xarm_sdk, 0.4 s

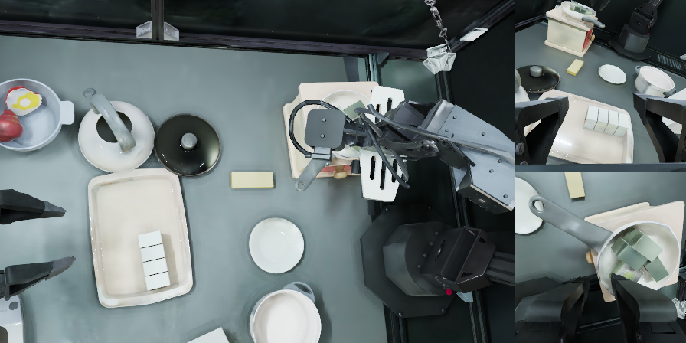R 163 -302 171, 14 -3 -99, 98 -15 14, 23. L 50 119 177, 14 -94 -30, -93 -23 28, 62. Camera 1 -1 774, 21 -22 -95, -5 -97 22
right.set_servo_cartesian([163.4, -301.6, 171.0, 171.8, 0.6, 81.3])
right.set_gripper_position(312)
left.set_servo_cartesian([49.9, 119.5, 177.0, 136.9, -65.6, -35.5])
left.set_gripper_position(850)

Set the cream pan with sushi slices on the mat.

right.set_servo_cartesian([164.7, -302.3, 159.1, 171.9, 0.6, 80.7])
right.set_gripper_position(300)
left.set_servo_cartesian([50.0, 119.5, 177.0, 136.8, -65.6, -35.4])
